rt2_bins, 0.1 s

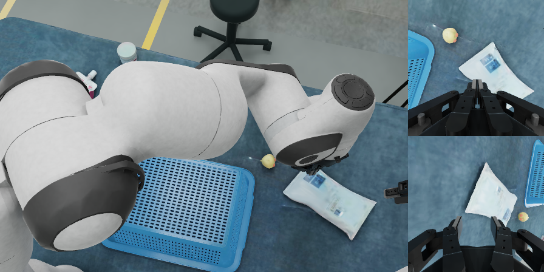R 403 -446 76, -9 66 -75, -10 74 66, 42. L 393 -231 146, 0 -4 -100, 42 -90 4, 1. Camera 18 -76 1033, 40 10 -91, 24 -97 0

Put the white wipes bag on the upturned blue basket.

0 128 129 123 136 129 128 129 128 128 116 130 128 121 255
